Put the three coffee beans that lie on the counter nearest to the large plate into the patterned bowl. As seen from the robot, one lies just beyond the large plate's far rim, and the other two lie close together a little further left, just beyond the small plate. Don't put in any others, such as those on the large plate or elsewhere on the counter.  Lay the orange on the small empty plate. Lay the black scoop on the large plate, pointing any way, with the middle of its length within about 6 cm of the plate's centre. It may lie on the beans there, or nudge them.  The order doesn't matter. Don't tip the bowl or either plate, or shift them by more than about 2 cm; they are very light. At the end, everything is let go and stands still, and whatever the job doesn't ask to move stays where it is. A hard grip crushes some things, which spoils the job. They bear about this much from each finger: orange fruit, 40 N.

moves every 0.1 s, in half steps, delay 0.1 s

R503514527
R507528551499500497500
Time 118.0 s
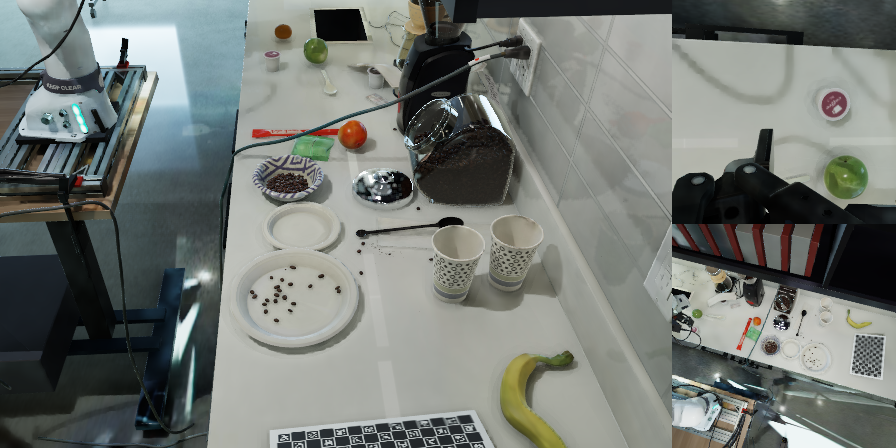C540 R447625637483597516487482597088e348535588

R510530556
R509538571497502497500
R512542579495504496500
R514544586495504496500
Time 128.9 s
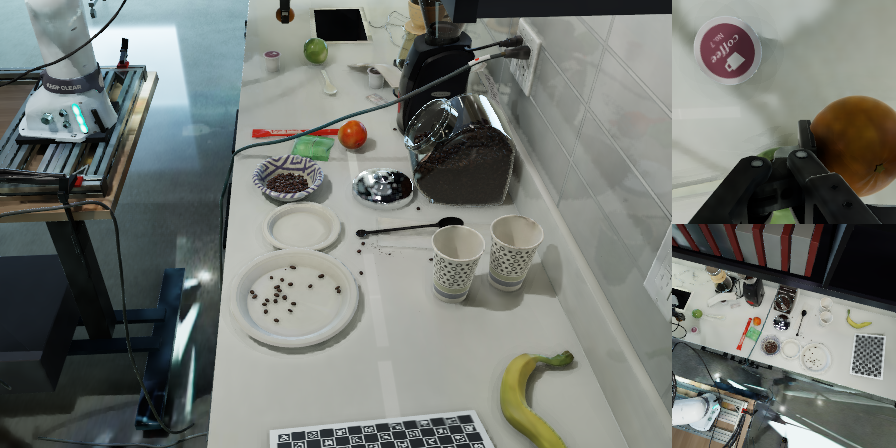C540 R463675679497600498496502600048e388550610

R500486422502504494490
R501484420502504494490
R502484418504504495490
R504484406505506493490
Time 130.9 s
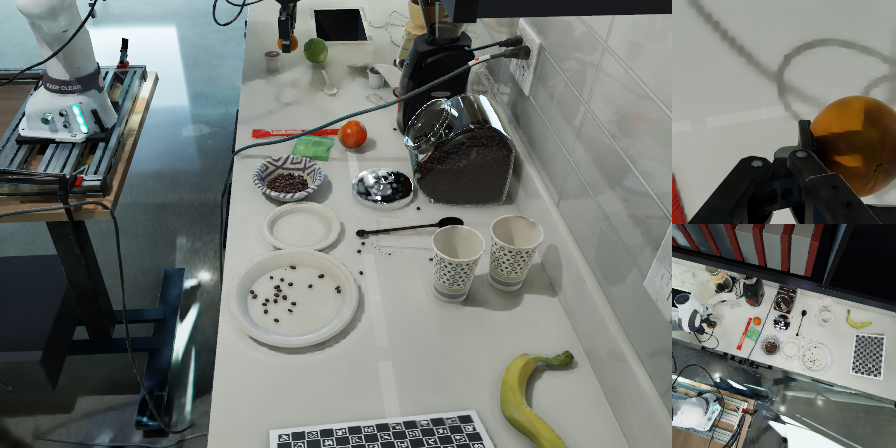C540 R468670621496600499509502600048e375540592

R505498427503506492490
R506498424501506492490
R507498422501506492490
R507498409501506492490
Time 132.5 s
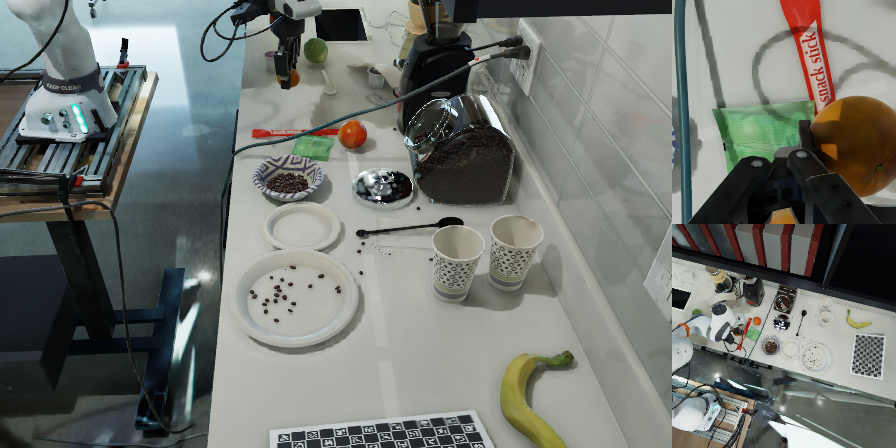C540 R471670575497600500520501598048e374539583

R520504425500506494490
R522506421498506495490
R523508417498504495490
R525508407498504495490
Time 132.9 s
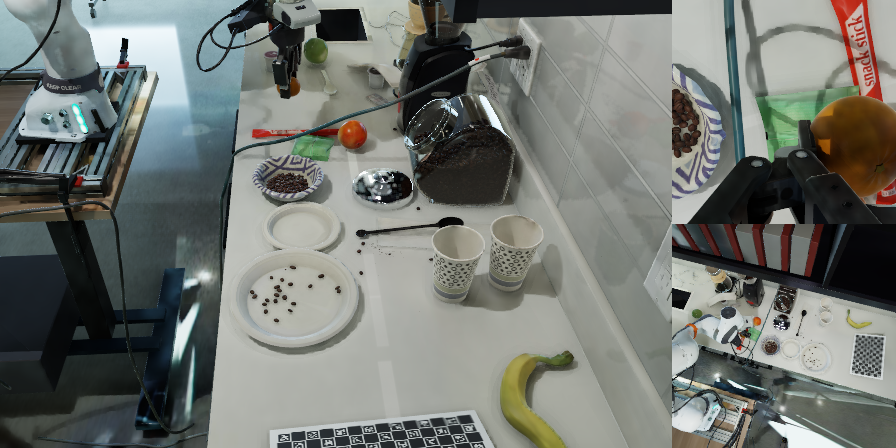C540 R472670563497600500523500597048e375540581

R523508423
R523508419499504496490
R523508417499506497490
R523508404499506497490
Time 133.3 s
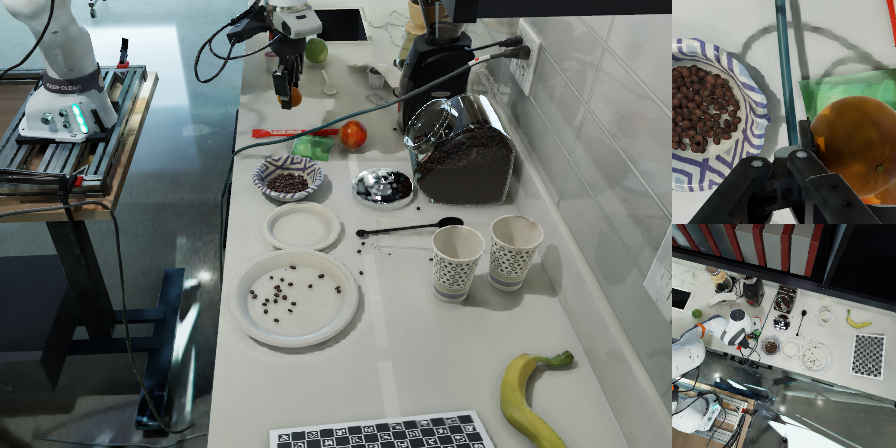C540 R473670552498600500525500597047e378541579

R519508422
R518508419
R518508415498504499490
R519506405
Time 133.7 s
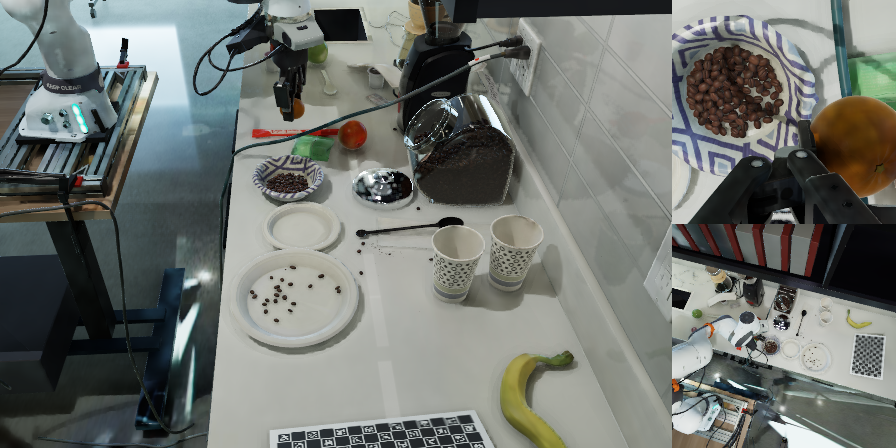C540 R475670541499600500527500596047e381542576

R515506422
R514506418
R516506414500504500490
R518506402
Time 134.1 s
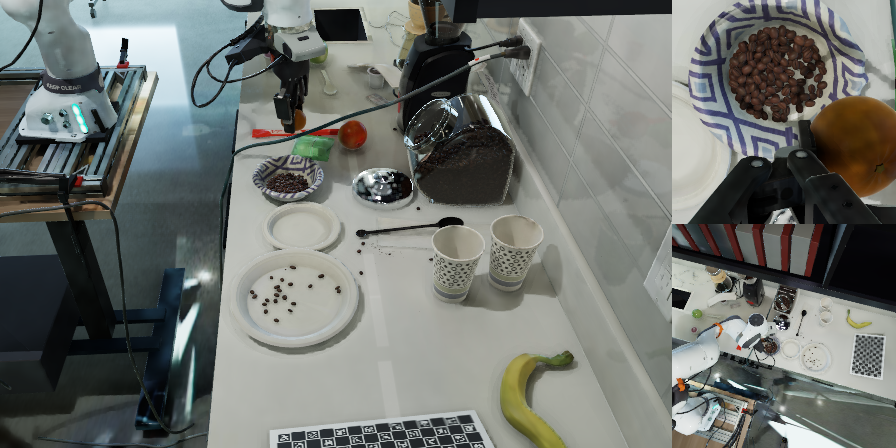C540 R476670530500600500528500596047e384544573

R516506419
R516510414
R516514412
R518516402
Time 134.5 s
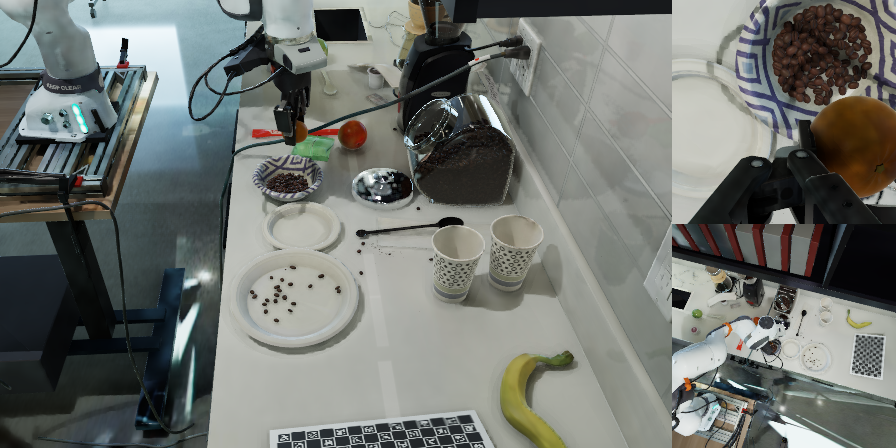C540 R477670518500600501530499596047e388547570

R516514419
R515522416
R516530414
R517538404
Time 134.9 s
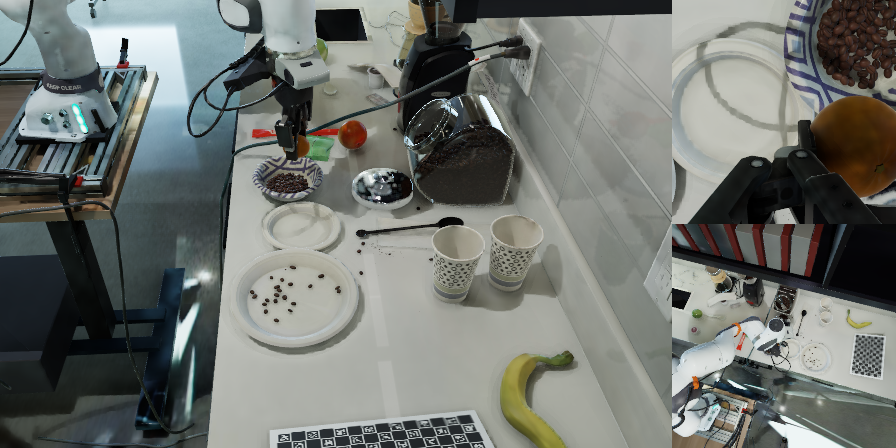C540 R479672507500600501530499596047e392550565

R516534421
R514546424
R514558426
R515564427
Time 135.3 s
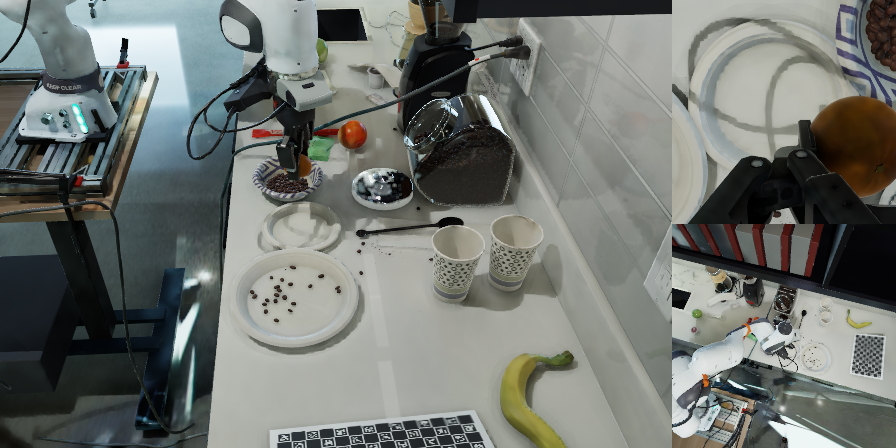C540 R480677497500600501530499595047e396555561

R513574433
R514574441
R515570452
R518552462
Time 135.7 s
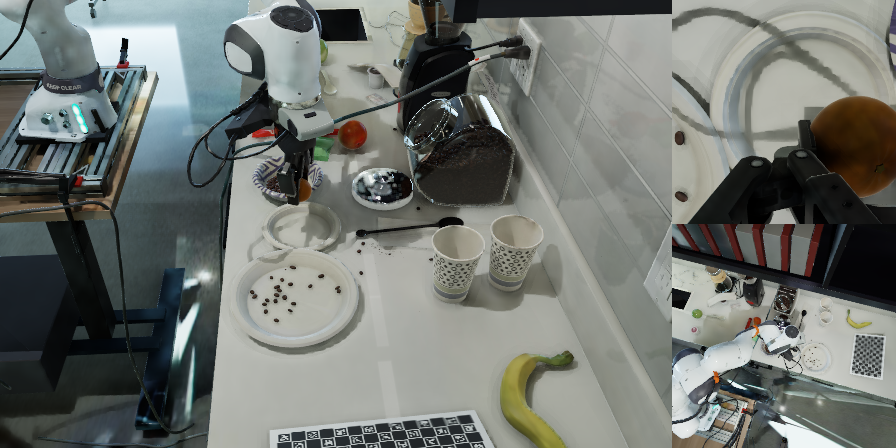C540 R479686490498600502530499595047e401562556

R518544468495502496490
R518538473495502496490
R515536476495500496490
R515534476493500495490
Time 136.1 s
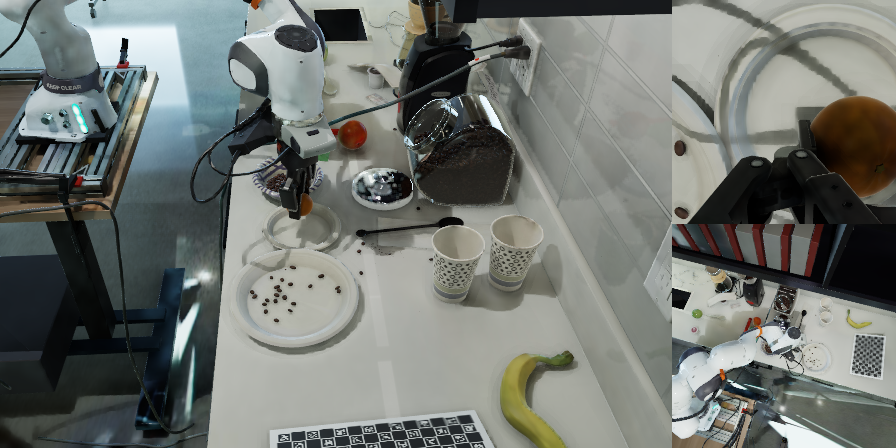C540 R480692488497600502530499595047e404566554

R512532477494500494490
R512530477496502494490
R510528478496502494490
R511528476496502494490
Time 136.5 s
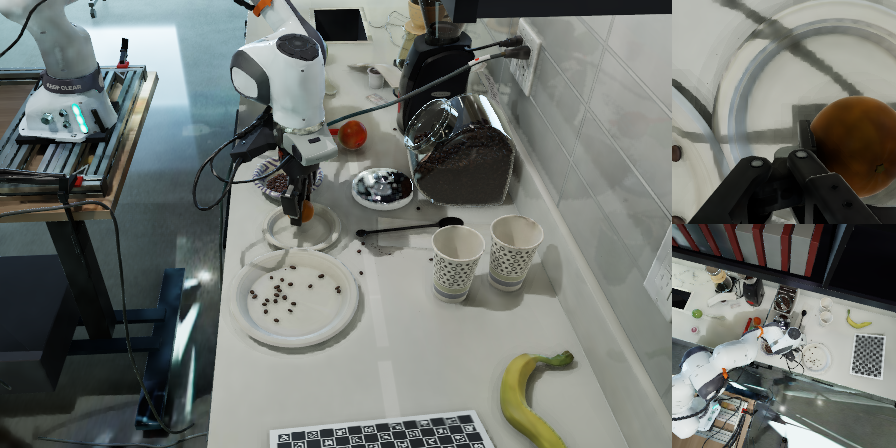C540 R480695487497600502530499595047e406568553

R510522478495500496490
R511518481495500496490
R511514481495500496490
R511510481496500494490
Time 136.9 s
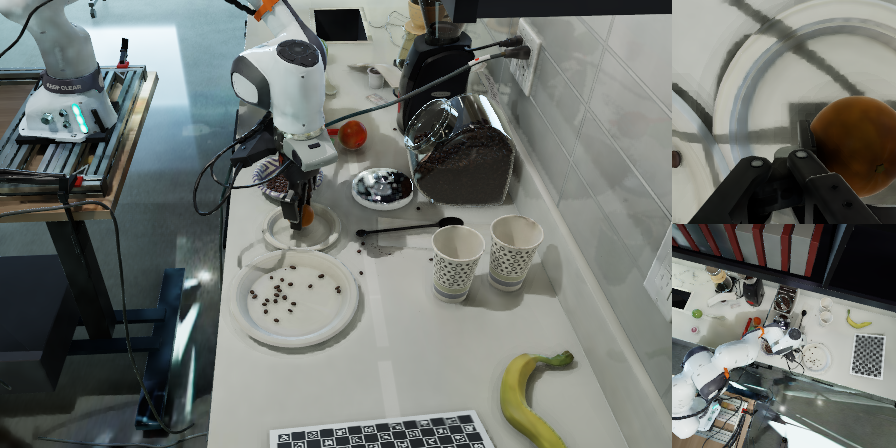C540 R480697487497600502530499595047e406569552

R509510482496500494490
R509510482496500494490
R505510485
R503508491
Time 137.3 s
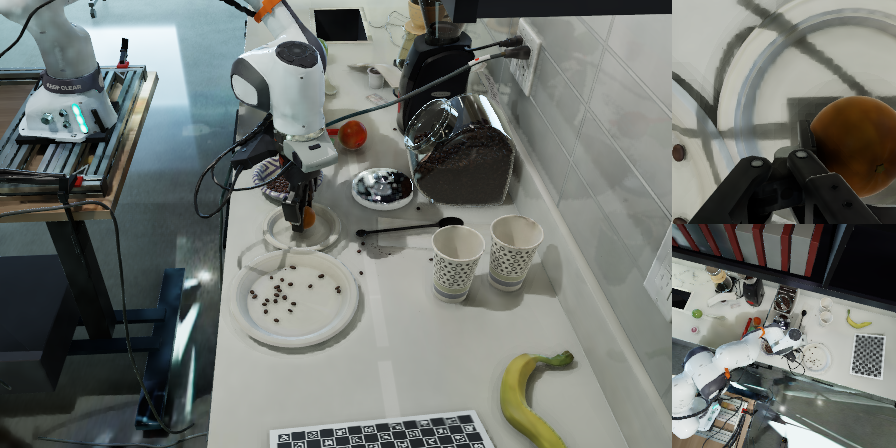C540 R481697485499600501530500595047e406570552

R504504495498500499525
R503500499498500499525
R502498501500500500525
R499498502499500502518
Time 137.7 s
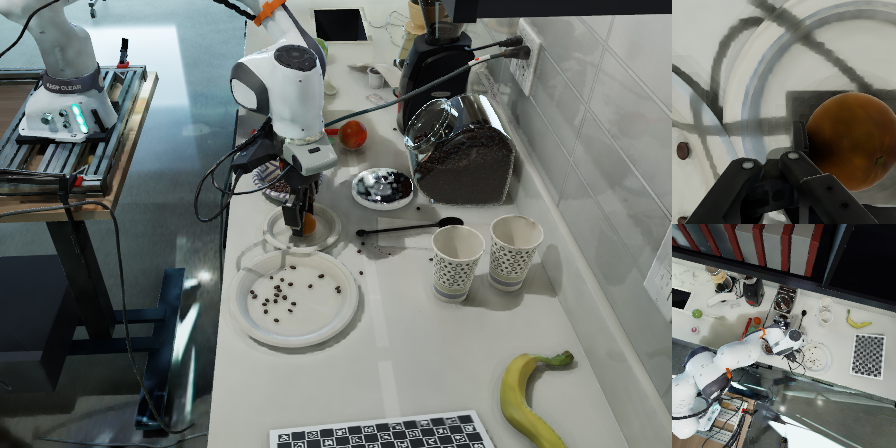C540 R482698484500600500530500595059e407571551

R497498501499500502508
R497500503
R497500503
R497500503
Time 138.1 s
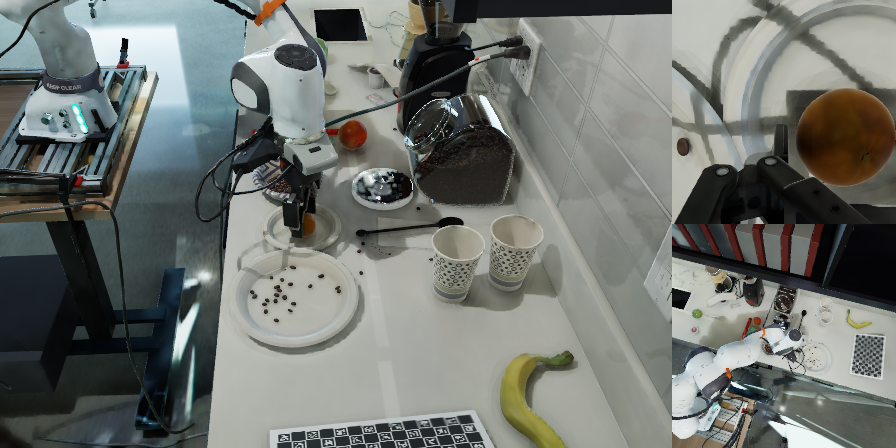C540 R482698484500600500530500595072e407571551

R497500503
R497500503
R497500503
R495500502
R496500501
R496500501
R496500501
R496500501
R496500501
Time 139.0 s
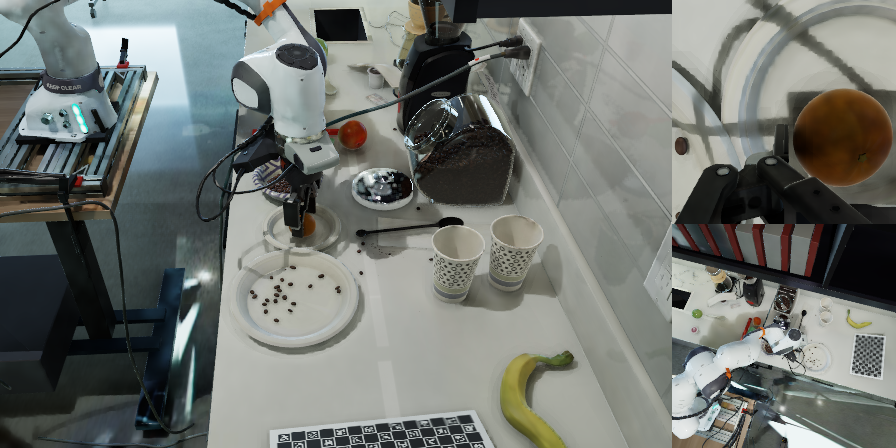C540 R482698484500600500529500596072e407571551

hold
hold
hold
R504472499
R513446498
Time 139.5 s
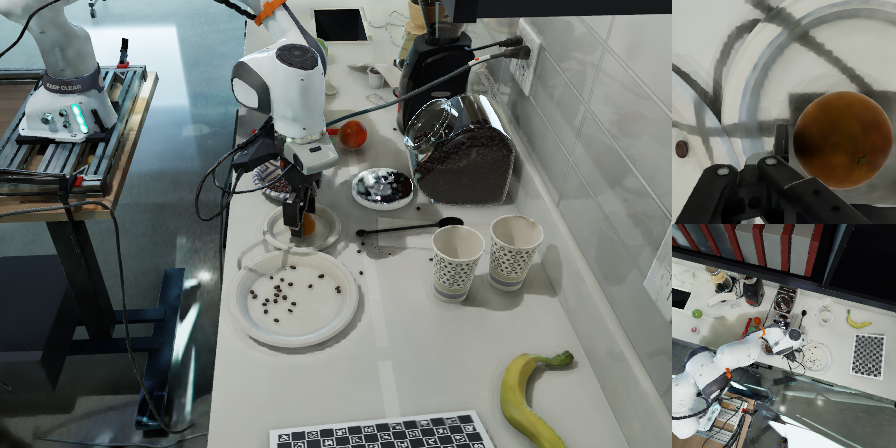C540 R482698484499600500530501595072e407570552

R543420498500494500500
R569402497501486498500
R591420496501478498460
R600448493501470498460
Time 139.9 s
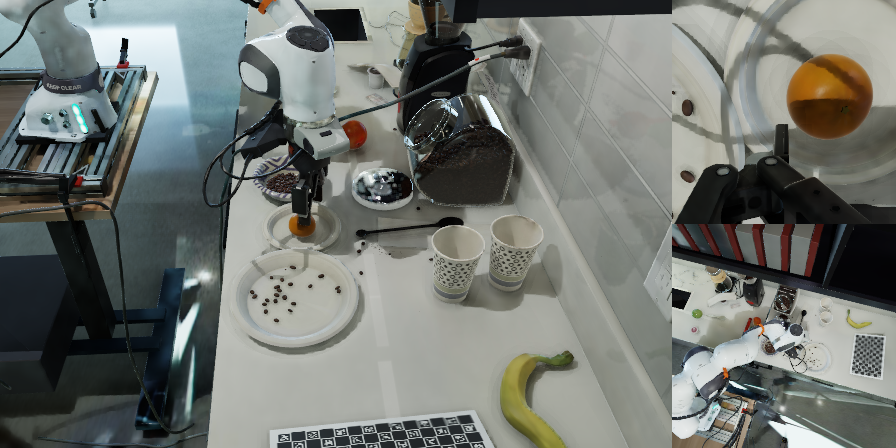C540 R487689484499600499527501596071e407570553

R596478492501468498461
R598504486503466499472
R595516483503468499482
R590518481503470499492
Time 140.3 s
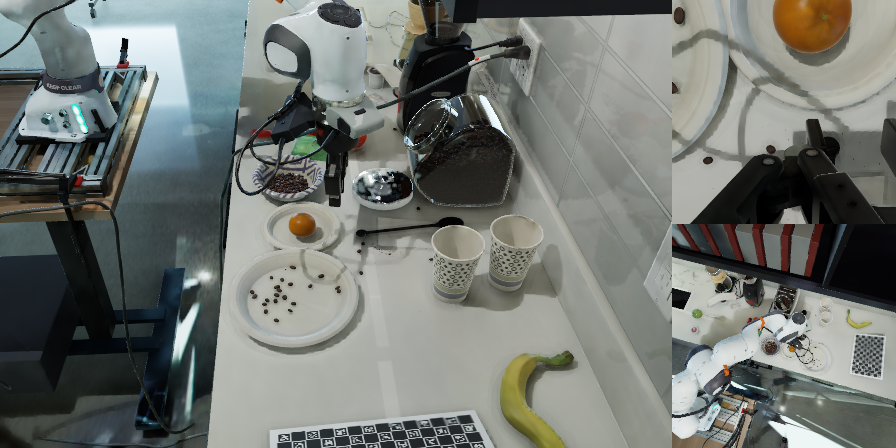C540 R498682485498600499516501599039e409573552

R579516479501474496500
R569510480501480496500
R558506480504484495500
R549504481504486495500
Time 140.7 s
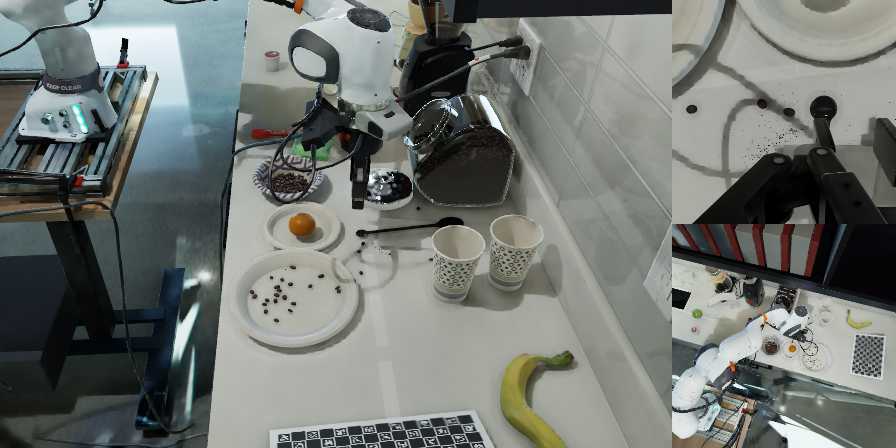C540 R508684485497600498503502600030e415585550

R543504481504488495500
R538504484504490495500
R535504485504490495500
R534504487504490495500
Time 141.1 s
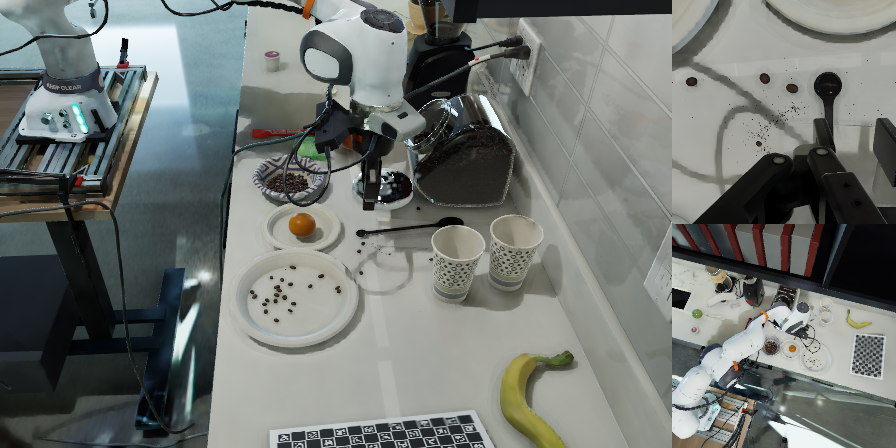C540 R513684484497600498500502600030e417591548

R533504486505490493500
R526504486505492493500
R519504488505494493500
R515502488504494495500
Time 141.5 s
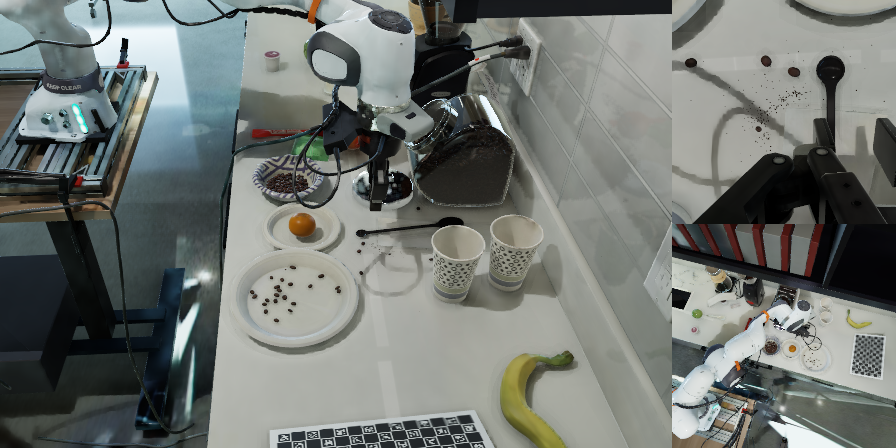C540 R516684483497600498498502600030e418596547

R512500489504496495500
R510500491504496495500
R510500491504496495500
R505502491504496495500
